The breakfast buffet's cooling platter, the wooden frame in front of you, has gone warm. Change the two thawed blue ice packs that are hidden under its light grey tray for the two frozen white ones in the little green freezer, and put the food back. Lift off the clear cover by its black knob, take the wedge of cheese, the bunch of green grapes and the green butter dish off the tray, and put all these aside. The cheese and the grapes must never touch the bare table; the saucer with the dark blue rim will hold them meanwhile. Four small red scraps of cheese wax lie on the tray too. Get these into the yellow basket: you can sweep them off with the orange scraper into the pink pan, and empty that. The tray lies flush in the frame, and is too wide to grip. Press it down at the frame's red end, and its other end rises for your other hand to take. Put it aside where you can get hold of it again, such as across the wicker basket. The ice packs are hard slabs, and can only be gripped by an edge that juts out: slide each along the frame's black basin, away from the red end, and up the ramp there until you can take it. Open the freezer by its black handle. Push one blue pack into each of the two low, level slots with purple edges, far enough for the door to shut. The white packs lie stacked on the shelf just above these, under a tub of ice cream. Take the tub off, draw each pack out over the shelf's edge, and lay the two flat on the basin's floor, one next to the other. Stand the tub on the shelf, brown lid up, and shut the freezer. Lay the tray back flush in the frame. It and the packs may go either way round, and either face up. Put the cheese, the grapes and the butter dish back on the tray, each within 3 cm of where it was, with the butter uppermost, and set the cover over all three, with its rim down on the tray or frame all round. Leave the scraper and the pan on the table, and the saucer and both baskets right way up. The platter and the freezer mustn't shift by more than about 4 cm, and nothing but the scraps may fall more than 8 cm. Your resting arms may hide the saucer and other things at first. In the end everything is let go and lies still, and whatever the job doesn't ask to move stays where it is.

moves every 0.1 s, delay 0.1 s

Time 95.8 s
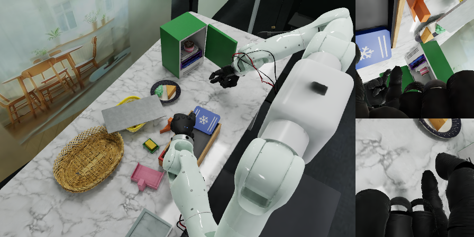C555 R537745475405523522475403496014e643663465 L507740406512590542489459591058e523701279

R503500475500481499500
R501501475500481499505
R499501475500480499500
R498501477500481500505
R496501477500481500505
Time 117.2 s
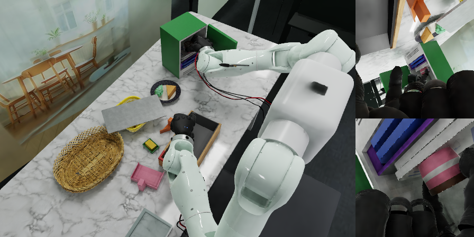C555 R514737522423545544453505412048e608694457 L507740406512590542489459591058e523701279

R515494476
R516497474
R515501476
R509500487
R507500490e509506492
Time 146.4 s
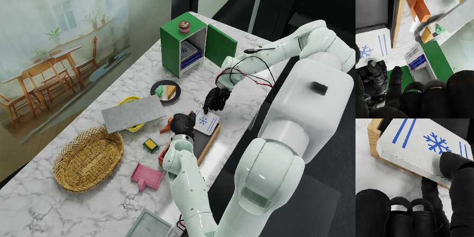C555 R528754432428526435485404478021e629676466 L507740406512590542489459591058e523701279

hold
R507494512
R514490525
R510492522
R506492521501507499505
R508489524499512498505
R510488529500516497507
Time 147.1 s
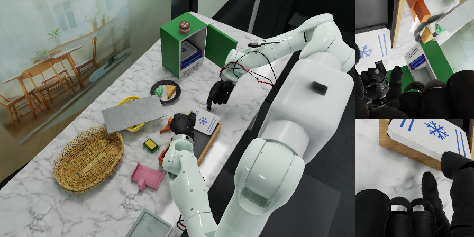C555 R533750441425526439482403481023e633670467 L507740406512590542489459591058e523701279

R509489529500518497506
R509489527499518497508
R509490527499518496506
R506491527499518496508
R503492527499518497506
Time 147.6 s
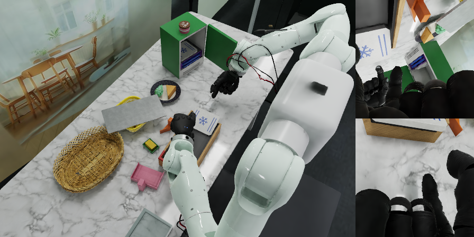C555 R538745455411530467471405491033e639661468 L507740406512590542489459591058e523701279

R499494527499518497509
R497495526499518496508
R494497523500516497512 L508500513
R491498519500514498510 L515500525499499502500
R491499516499512498505 L519499531500499503500
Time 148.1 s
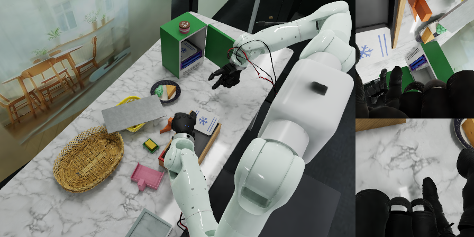C555 R538744468407537495463407503048e640659468 L509740409511591541489460591058e524702282

R489499516499512499510 L520498532500499503500
R488500517499513499509 L520499532500499502500
R488500516499513498505 L519498531500499502500
R486500517499513498510 L519499531499499503500
R485501517499513499510 L520498533500499503500
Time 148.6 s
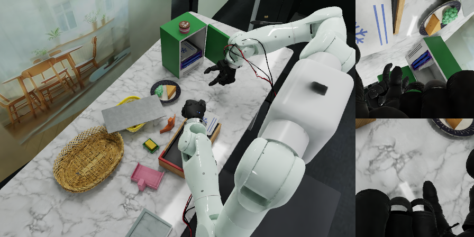C555 R533745476410541516461409514060e636665468 L518740424505592540488461591058e527709294

R485502517500512499505 L520498532500499502500
R486502516499512498509 L519500531499499502500
R485501516499513498509 L519501532499499503500
R485501517499512499505 L519501531500499503500
R483502519499515498510 L514512521
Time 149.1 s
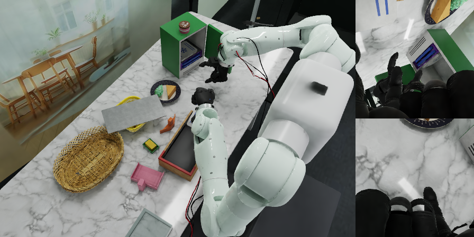C555 R528747484418545535461411524074e628673468 L527741440499592539488462592058e531713308

R481503524499518497509 L508524512
R477503523498518498512 L502521504
R478503525498518498509 L500510501
R476503526499510499500 L495502492
R474502527 L491501484
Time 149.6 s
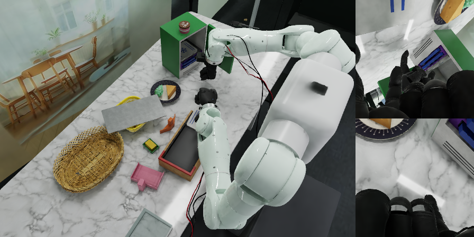C555 R519750496434550556465414537089e614680466 L530747444498592539488461591058e533714313

R484501518e480495503 L492501487
R484503517e479494503 L492501487
R480505524 L491501483
R484506517 L488505479
R493507506 L488507479
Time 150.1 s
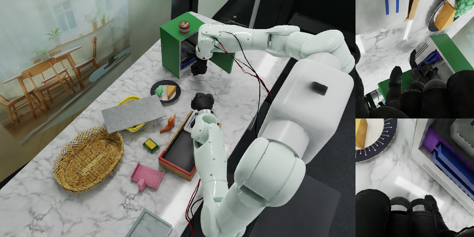C555 R509753506435550557466414537089e602681466 L525748436498592539488461591058e531713306

R499506501 L489510480
R502504499 L489511481
R505504495 L489510480
R507504492 L488509479
R509503491 L488506479
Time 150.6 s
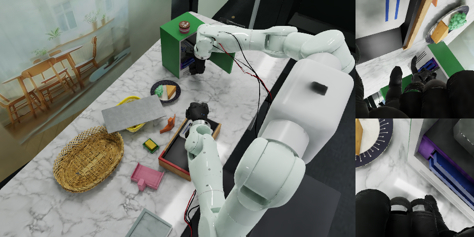C555 R508753507434549557467413537091e600681466 L520751427498592540489460591058e529711297

R509503490e510495504 L487506477
R509503490e510494504 L486505476
R509503491 L487505476
R509503491 L492505484
R509503490 L497505492
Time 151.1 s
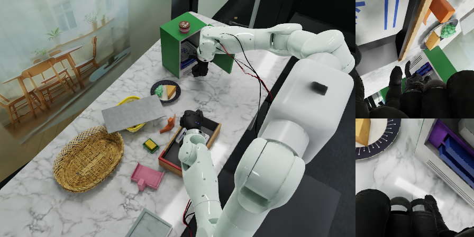C555 R512754503435549557467413537091e604679467 L514751418498592540488460591058e526707289

R508503490 L500493498
R508503490 L502480500
R506503493 L499472497501501498500
R504503496 L496475493501502497500
R502502498 L494485493500501498500
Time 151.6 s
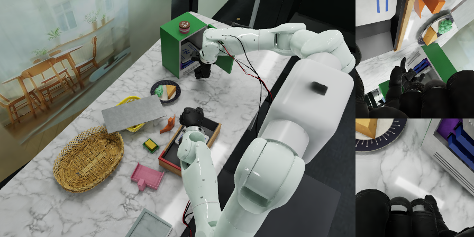C555 R514754500434549557467413537091e608679468 L514744416500592539488461591058e525706287

R502500498e501494503 L494492492501501497500
R502499498e501493504 L493496489502502496500
R502498499 L492498489501502496500
R501497499 L493500491500501497500
R500497499 L495500492501501498500
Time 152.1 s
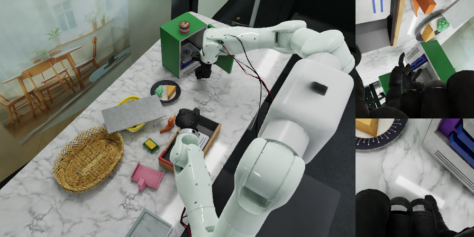C555 R515753500435550557466414537091e608677468 L511740412507591541489460591058e523703283

R499497499 L496500492501501497500
R499496500 L496500492500501497500
R500496500 L495500493500501497500
R500497500 L496500495
R499498500 L497501497
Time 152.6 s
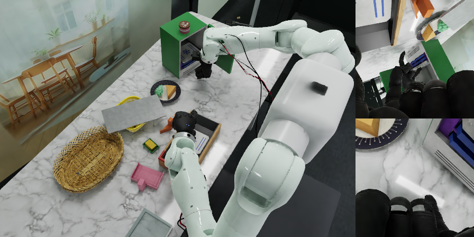C555 R515753499435550557466414537091e609677469 L509740409513590542489459591058e522701281

R499498500e499495503
R499498500e499495503
R500498501
hold
hold
